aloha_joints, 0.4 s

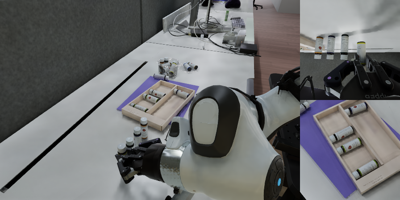R joints 85 60 -42 -105 -67 154 145, 565 388 74, 83 -26 -49, 29 96 -2, 23. Camera 371 687 478, 31 -77 -55, -93 -37 0
[1.478, 1.050, -0.729, -1.838, -1.165, 2.680, 2.533, 0.26]

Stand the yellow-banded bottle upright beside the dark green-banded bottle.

[1.479, 1.124, -0.742, -1.794, -1.190, 2.687, 2.608, 0.00]
